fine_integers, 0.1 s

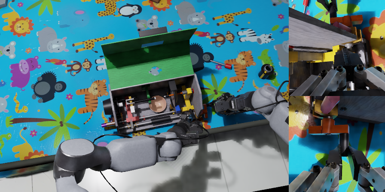R 509 -286 290, 34 39 -85, 92 3 39, 14. L 476 -187 303, 55 -48 -68, -79 -2 -62, 0. Camera 105 84 1605, 35 -6 -93, -17 -99 0
50867,-28597,29032,-20135,-22561,-8467,1433,47633,-18726,30254,-18112,21109,-11978,0

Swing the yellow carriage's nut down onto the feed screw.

50859,-28615,29028,-20151,-22556,-8467,800,47232,-18688,29437,-18091,21125,-11967,0
